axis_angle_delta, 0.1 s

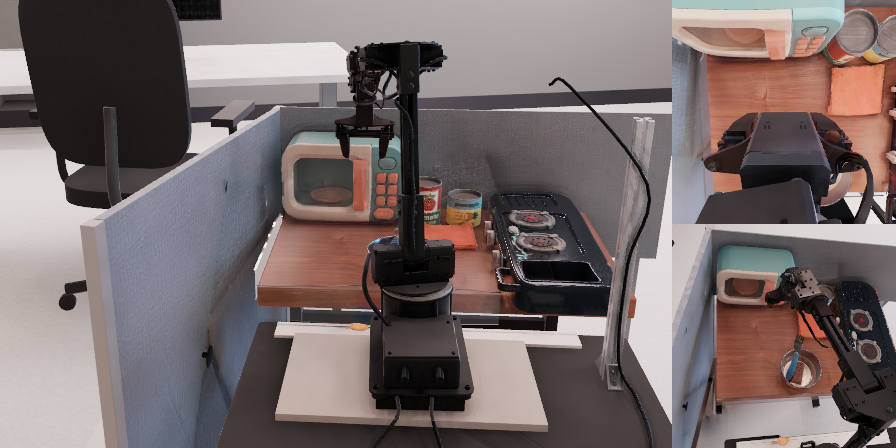R 384 70 177, 28 -1 -96, -2 -100 0, 51. Camera -999 53 566, 93 4 -36, 5 -100 0

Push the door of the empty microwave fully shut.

done
